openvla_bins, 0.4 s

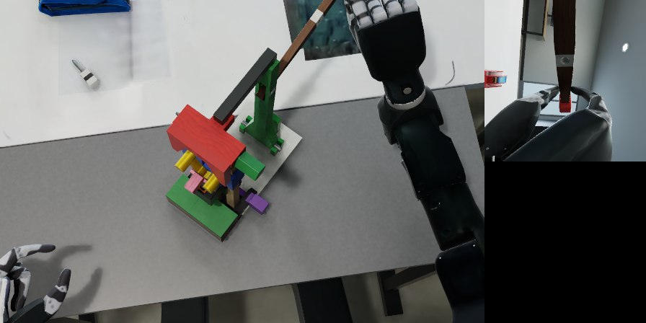R 131 -231 860, -40 -90 15, -11 -12 -99, 16, tips 19 95 171, 20 132 188, 2 93 123, -16 98 125, -34 101 121. L -237 129 859, 82 -52 23, -44 -84 -32, 30, tips 11 91 169, 14 141 181, 20 94 118, 37 92 111, 53 94 119. Camera 1018, 0 -27 -96

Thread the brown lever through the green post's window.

123 133 128 126 127 128 0 128 128 128 128 128 128 128 128 128 128 128 128 128 128 128 128 128 128 128 128 128 97 128 128 128 128 128 128 128 128 128 128 128 128 128 128 128
